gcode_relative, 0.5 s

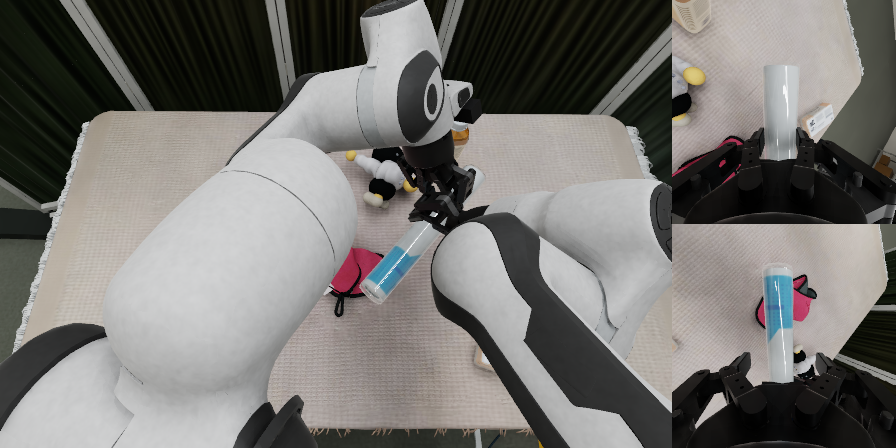R 480 -122 243, 33 33 -88, 62 63 47, 85. L 558 -158 210, -34 -37 -86, -59 -64 50, 39. Camera 258 39 812, 40 -2 -92, -3 -100 1

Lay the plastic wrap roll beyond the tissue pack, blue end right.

T1 G91 G1 X4.6 Y5.4 Z-14.6 A0.3 B0.0 C0.3 S45.0
T2 G91 G1 X0.0 Y0.0 Z0.0 A0.0 B0.0 C0.0 S0.1
